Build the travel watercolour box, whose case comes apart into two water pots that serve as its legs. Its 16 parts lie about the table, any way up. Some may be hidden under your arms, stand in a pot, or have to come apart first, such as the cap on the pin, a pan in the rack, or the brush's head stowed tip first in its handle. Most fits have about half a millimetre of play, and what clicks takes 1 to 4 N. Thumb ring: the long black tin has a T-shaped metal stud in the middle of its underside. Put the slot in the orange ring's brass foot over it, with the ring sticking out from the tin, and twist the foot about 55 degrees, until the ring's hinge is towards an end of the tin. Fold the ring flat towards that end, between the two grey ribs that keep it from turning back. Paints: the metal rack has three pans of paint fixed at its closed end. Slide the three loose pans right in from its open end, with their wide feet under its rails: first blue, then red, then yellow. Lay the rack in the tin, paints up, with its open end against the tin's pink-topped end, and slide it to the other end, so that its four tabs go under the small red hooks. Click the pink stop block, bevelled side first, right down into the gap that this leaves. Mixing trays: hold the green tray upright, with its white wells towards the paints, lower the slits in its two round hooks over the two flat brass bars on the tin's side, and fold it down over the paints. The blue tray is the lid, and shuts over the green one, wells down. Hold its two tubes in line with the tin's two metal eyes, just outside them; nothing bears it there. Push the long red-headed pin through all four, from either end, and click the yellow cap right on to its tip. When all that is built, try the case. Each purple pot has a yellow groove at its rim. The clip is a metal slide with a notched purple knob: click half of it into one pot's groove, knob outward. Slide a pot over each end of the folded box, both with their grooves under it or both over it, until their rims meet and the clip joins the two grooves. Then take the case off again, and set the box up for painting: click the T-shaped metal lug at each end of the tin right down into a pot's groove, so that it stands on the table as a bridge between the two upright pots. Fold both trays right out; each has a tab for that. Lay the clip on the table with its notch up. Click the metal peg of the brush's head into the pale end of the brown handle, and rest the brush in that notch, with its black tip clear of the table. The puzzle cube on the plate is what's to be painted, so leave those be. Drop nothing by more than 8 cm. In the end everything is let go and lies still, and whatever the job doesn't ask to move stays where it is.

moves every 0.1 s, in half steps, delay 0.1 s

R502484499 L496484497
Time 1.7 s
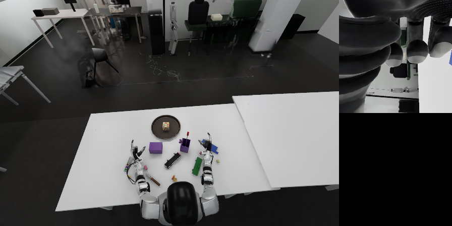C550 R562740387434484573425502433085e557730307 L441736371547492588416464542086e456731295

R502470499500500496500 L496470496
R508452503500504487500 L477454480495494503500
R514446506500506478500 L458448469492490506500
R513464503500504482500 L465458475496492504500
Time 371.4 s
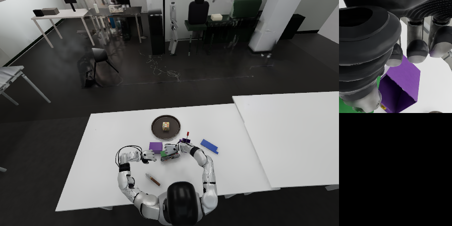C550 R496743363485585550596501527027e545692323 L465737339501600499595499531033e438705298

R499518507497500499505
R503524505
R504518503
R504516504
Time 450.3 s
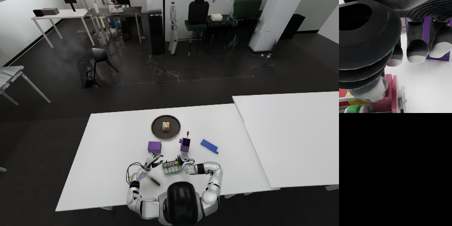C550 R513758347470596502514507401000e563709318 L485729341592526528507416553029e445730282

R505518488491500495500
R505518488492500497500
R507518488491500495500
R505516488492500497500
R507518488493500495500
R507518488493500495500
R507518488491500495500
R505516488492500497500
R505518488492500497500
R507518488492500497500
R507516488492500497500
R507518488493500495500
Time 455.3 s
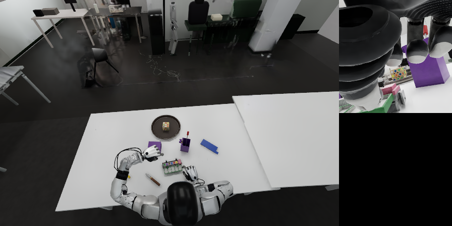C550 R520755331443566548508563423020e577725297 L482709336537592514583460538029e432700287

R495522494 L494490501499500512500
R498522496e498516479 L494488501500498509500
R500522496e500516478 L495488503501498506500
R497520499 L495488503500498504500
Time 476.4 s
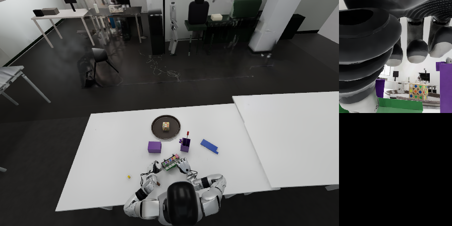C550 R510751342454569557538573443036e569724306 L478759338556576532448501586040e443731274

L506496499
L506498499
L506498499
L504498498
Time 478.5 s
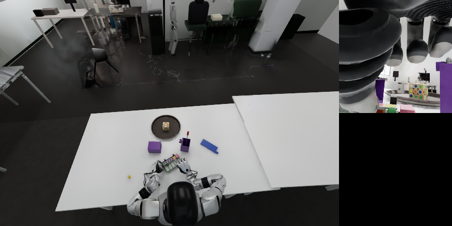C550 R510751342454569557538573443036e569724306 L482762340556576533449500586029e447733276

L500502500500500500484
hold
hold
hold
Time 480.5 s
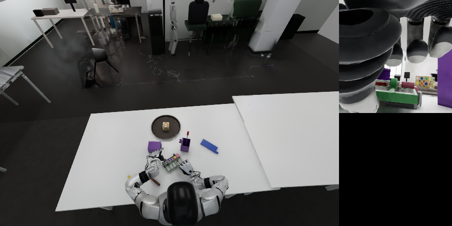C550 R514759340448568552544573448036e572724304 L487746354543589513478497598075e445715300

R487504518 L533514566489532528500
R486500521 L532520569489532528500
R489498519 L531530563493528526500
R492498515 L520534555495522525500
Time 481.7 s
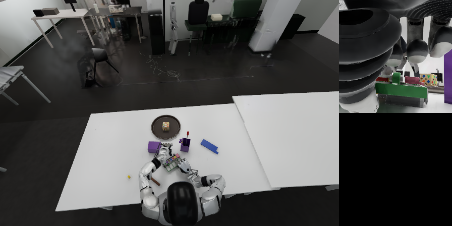C550 R510760344449568552544573448036e568725305 L499760369521597492509506599075e463711313

L499506507
L501506506
L501506506
L501502506
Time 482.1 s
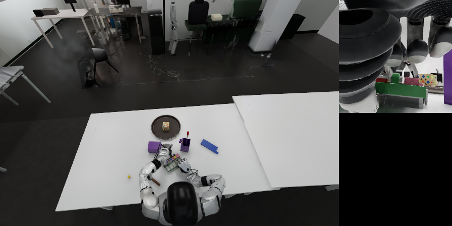C550 R510760344449568552544573448036e568725305 L499763368521597492509506599075e464712313

L500498509
L500494509
L500492509
L500492509
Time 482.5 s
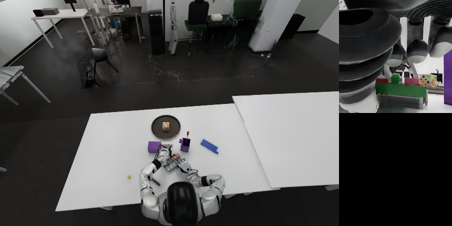C550 R510760344449568552544573448036e568725305 L499764368521597492509506599075e464713312

L499492507
L499492507
L501492506
L500494504
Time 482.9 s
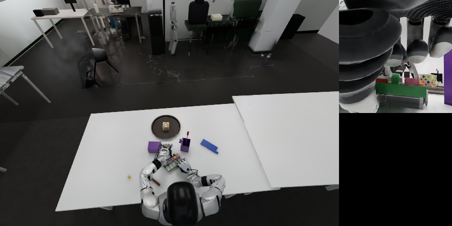C550 R510760344449568552544573448036e568725305 L499763369521598493509505599075e464713312

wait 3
R499500503 L502500499
L504500496
R498498505 L504500494
R498496505 L505500493
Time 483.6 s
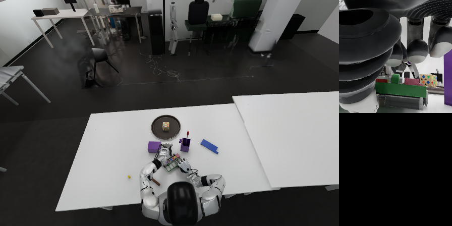C550 R510760344449568552544573448036e568725306 L499762369521598494509504600075e464713313

R497492504 L500502496
R498490501 L498502496
R497486499 L498504496
R499482498 L498504496
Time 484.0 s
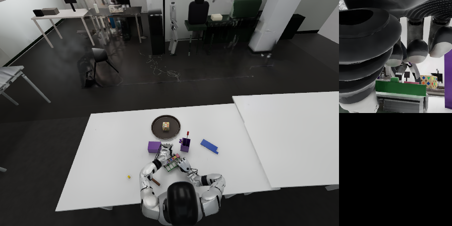C550 R510759345449568552544573448036e569724306 L499762369521598494509504600075e464713313

R499480498 L499504498
R501478497
R499476498
R498474501
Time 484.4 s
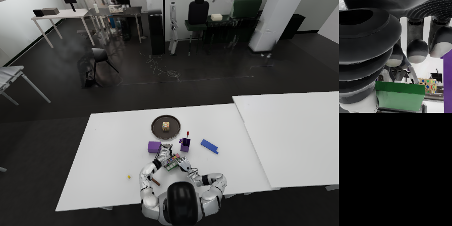C550 R510755345449569552544573447036e570722307 L499762368521598494509504600075e464713313

R495476503
R494476505
R496482504
R496484506
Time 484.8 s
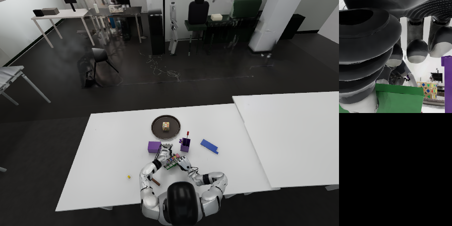C550 R510752345449569551544572447036e571720307 L499763369521598495508504600075e464713312

R495484507
R494484510
R494484510
R495486512
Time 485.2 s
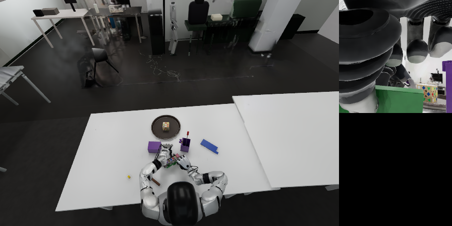C550 R509750346449569551544572447036e571719308 L499763368521598494508504600075e464713312

R495490507
R496494504
hold
hold
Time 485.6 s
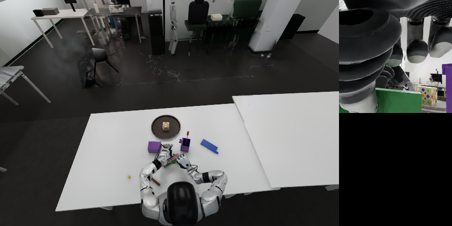C550 R509748347449569552544572447036e571718309 L499763368521598494508504600075e464713312

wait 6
R496496506
R493492512
R491494518
R490496521
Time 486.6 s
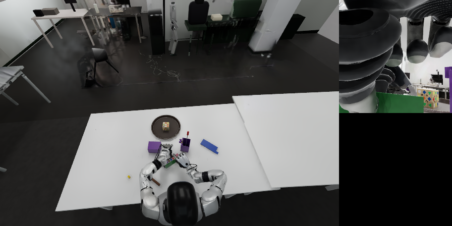C550 R507747349448568552544573448036e570718310 L499763368521598494508504600076e464713312

R490498521 L496500504
R491500522 L494500510
R496502515 L489500514
R500502509 L486498516
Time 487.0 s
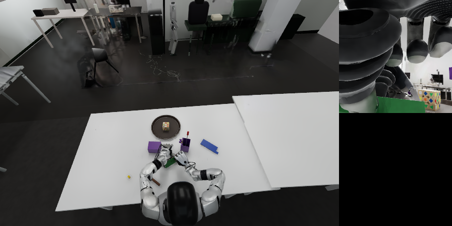C550 R505746352448568551544573448036e568718311 L499763369521598494510504599076e464713313

R511492495 L488496512
R520484486 L493496508
R524478481 L496496504
R521480483 L496498504
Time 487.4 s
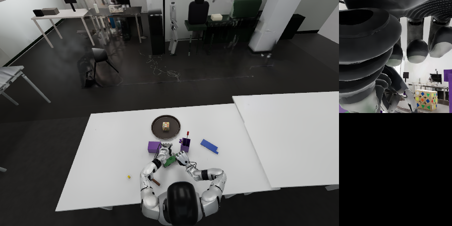C550 R507745351449569552543573447036e570717311 L498763370521598493509505599076e465713313

R516484488 L494498505
R511490490 L494496505
R510492493 L496496504
R510492493 L496498502
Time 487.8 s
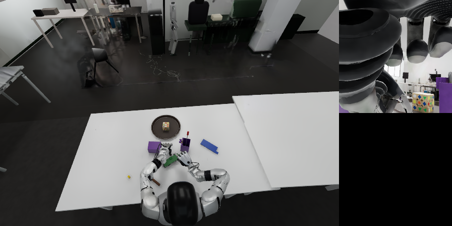C550 R510742350449569552543573447036e573714309 L498763370521598494509504599076e465713313

R512492492 L496500502
R512492492
R512492492
R506494495
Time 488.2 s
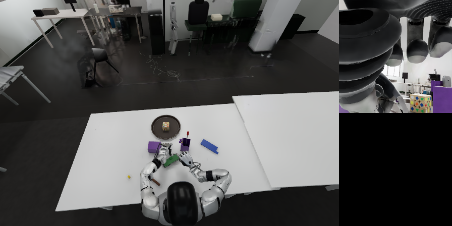C550 R513741349449569552543573447036e575713309 L498763371521598494509504600076e465713313

R502498495
hold
hold
hold
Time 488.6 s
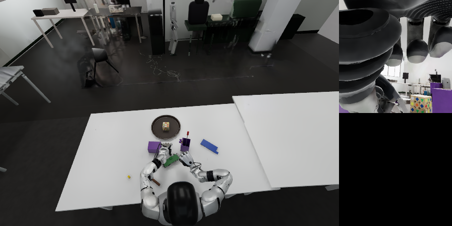C550 R513740348448568552543573447036e576712308 L498763371521598494509504600076e465713313

hold
hold
hold
hold
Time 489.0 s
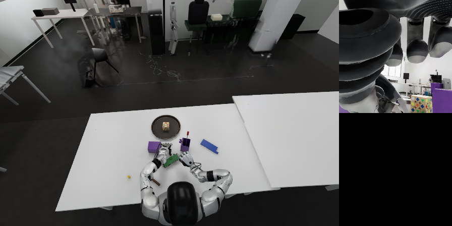C550 R513740348449568552544573447036e576712308 L498763371521598494509504600076e465713313

hold
L504500494
L509500487
L513500480
L515502477
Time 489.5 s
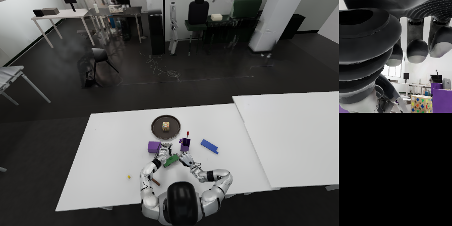C550 R513740348449568552544573447036e576712308 L498762370521598494509504600076e464713313

L516504479
L516504479
L515506477
L515506477
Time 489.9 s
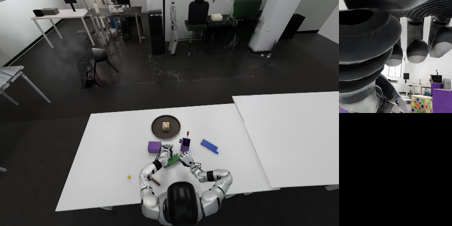C550 R513740348449568552544573447036e576712308 L500762367521598495508503600076e464713312

L513506480
L511506481
L511506481
L511506481
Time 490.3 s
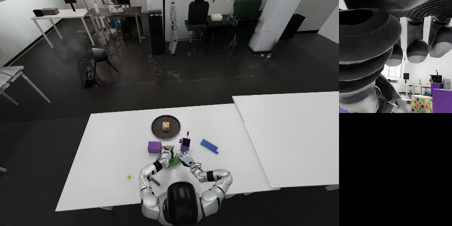C550 R513740348449568552544573447036e576712308 L502762365521598495508503600076e463714312

L508508485
L506508490
L505508491
L505506491
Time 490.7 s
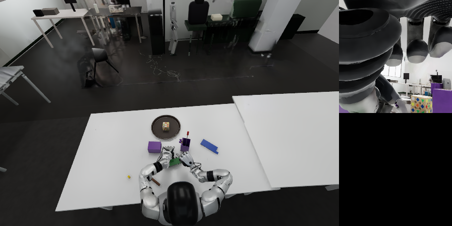C550 R513740348449568552544573447036e576712308 L503762363521598495508503600076e463714312

L505506493
L505506493
L504506494
L502504495
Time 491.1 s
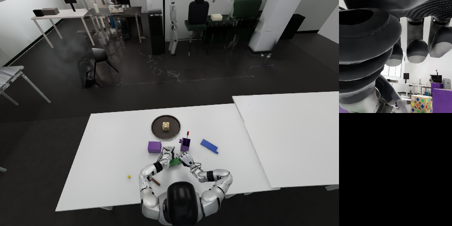C550 R513740348449568552544573447036e576712308 L503762363521598495508503600076e463714312

L503504496
hold
hold
hold
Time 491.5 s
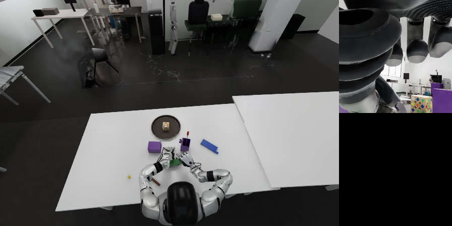C550 R513740348449568552544573447037e576712308 L504763362521598494509504600076e463714312

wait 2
R504484507504502494500 L496488511
R508470512510502488500 L494474519
R511456517519502479500 L479460517502500504500
R510454520522502473500 L465452511504498507500
R511460522522502471500 L450450494504498512500
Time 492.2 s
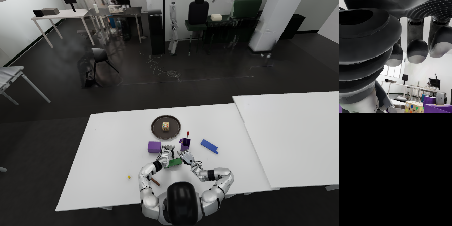C550 R515735351455569557550572452037e577708309 L501759364519598494509505599076e462711312

R512468519521504474500 L446452480503498514500
R511476517517504476500 L446458476504498516500
R510478515518504478500 L447462470504500516500
R511480517518502478500 L443466466504498518500
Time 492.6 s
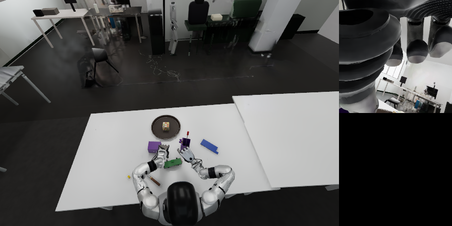C550 R517729354467567566560569460037e576702311 L491752361510599494507505600076e453705311

R511482517518502478500 L439466463504498521500
R512484519519504475500 L440470460504500521500
R512484521519504475500 L438474460504500521500
R512486521520504477500 L438480457505500520500
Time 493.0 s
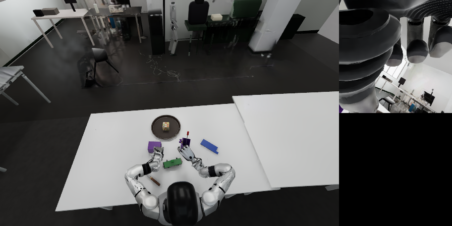C550 R518726356476564573569564466037e576698312 L479747354498600495506505600076e445699306

R512488521520504477500 L438484457505500520460
R513488522522504476500 L438486455505500520460
R512488523522504476500 L438488455504500521484
R512490523519504475500 L438492455504500521500
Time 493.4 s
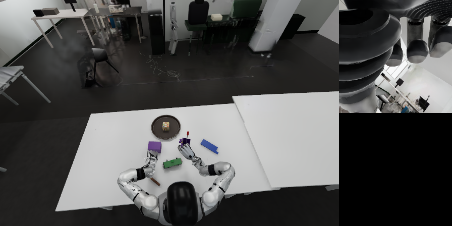C550 R520724359486558580577558472037e575695313 L467745346486599497504504600037e439694300

R512490523519504475500 L436496456504500521500
R513490522520504477500e495494503 L436498456504500521500
R514492524522504476500e495498503 L438502455505500520500
R513490527523504475500 L438506455505500520500
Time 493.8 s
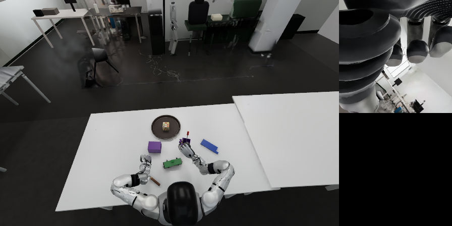C550 R522723363495550586584549476037e573693314 L455745337473596497503504600037e434691291

R514494529521506474500 L438510455505500520500
R514492529522506476500 L436514456503500519500
R514494529522504476500 L436520456503500519500
R514494529522504476500 L437522458502502517500
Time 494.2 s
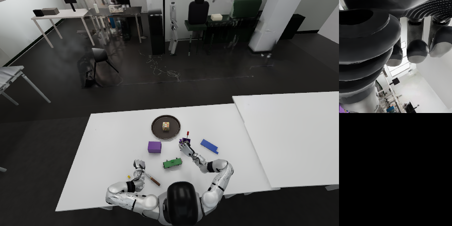C550 R524723366503541591590539480037e571693315 L443747329462593499501502600037e431689283

R517496534524504472500 L434528461502502517500
R519498538526506471500 L433532464502500517500
R516498532522506478500e496512504 L449528474502500513500
R519500538523506475500e496520504 L458524483503498510500
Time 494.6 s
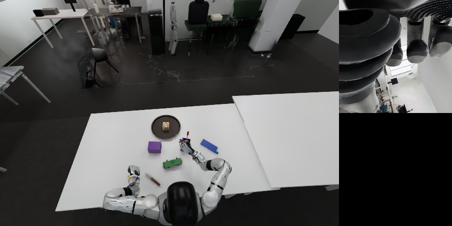C550 R526724371509528595595527483037e569693316 L433752323454589500502501600037e429689277

R519506547528506471500 L460528486502498508500
R519508553528506471500 L469522486500496504500
R521508547522506478500 L481510494
R522506540516506483500 L492500497
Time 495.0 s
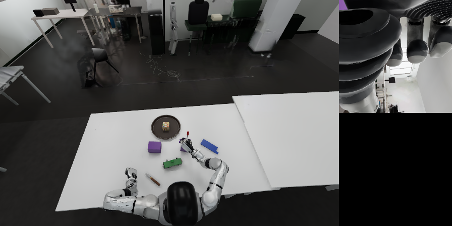C550 R528728377514514598598514484037e567698318 L428756321451587501503500600037e429691277

R519504533513506487500 L491502495
R516498532510506493500 L493502495
R514494529507506496500 L492500493
R514494529506506499500 L494500496
